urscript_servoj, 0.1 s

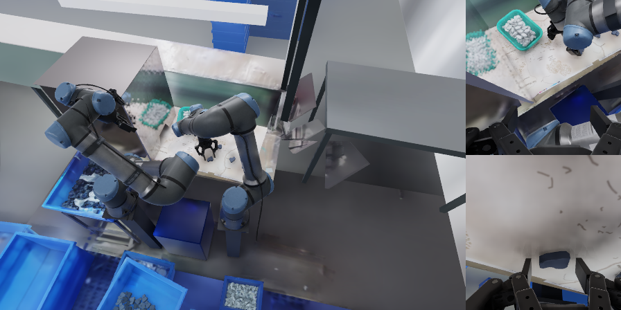R joints -48 -113 -110 -82 99 9, 341 -120 19, -54 -27 -80, 48 -87 -3, 56. L joints -17 -31 -103 -148 65 113, 221 192 415, 35 -29 -89, -63 -78 1, 87. Camera -462 -342 1250, 56 6 -83, 10 -99 0
servoj([-0.8438, -1.9768, -1.9250, -1.4389, 1.7330, 0.1499]) # right
rq_move(93) # right
servoj([-0.3027, -0.5454, -1.7900, -2.5756, 1.1332, 1.9735]) # left
rq_move(0) # left

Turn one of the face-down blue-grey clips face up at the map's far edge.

servoj([-0.8429, -1.9781, -1.9293, -1.4329, 1.7337, 0.1508]) # right
rq_move(137) # right
